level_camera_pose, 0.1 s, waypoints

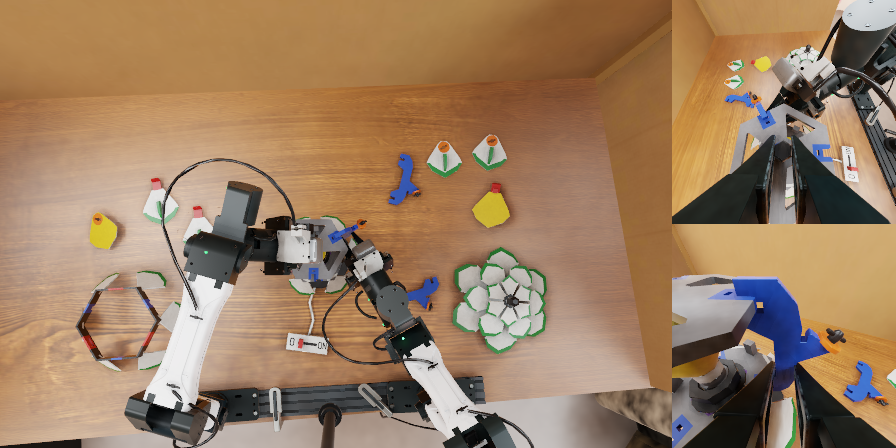R 39 953 86, -47 25 84, 87 -1 49, 19. L -32 862 62, 78 63 0, -1 1 -100, 16. Camera 1115, 1 99 12, 100 -1 0
R510738271453525584587499549019 L492716265578563500499501400016

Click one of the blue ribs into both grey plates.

R510734272447523582584499555000 L492716265577563500500500400000
